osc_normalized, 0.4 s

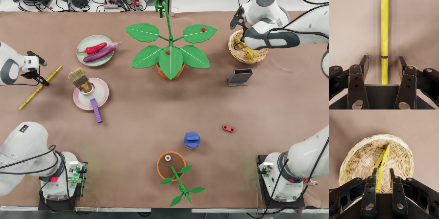R 690 -419 133, 29 -17 -94, 82 -47 34, 24. L 468 727 15, 8 -4 -100, -55 -83 -1, 46. Camera -84 17 1053, 35 1 -94, 0 -100 -1

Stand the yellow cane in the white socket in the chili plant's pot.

[0.000, 0.000, 0.000, 0.000, 0.000, 0.000, 0.45, -0.001, 0.000, 0.003, 0.000, 0.000, 0.000, -0.05]
